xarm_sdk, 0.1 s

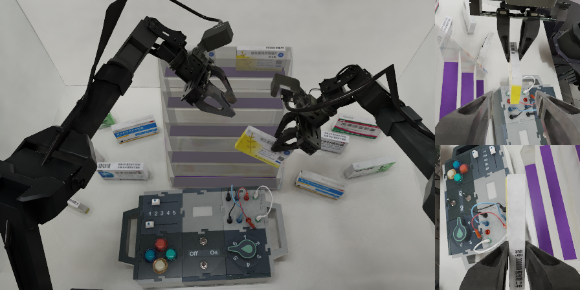R 362 -108 257, -19 60 -78, 94 -10 -31, 12. L 408 -3 333, -31 -74 -60, -93 11 34, 42. Camera 14 7 862, 49 2 -87, 3 -100 0
right.set_servo_cartesian([362.4, -108.3, 256.8, -158.2, -32.9, 71.6])
right.set_gripper_position(149)
left.set_servo_cartesian([408.1, -3.2, 333.1, 150.3, -46.4, -74.2])
left.set_gripper_position(537)

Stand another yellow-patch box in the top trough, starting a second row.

right.set_servo_cartesian([371.2, -96.2, 271.6, -158.0, -34.9, 71.0])
right.set_gripper_position(89)
left.set_servo_cartesian([408.1, -3.2, 333.1, 150.4, -46.4, -74.3])
left.set_gripper_position(554)
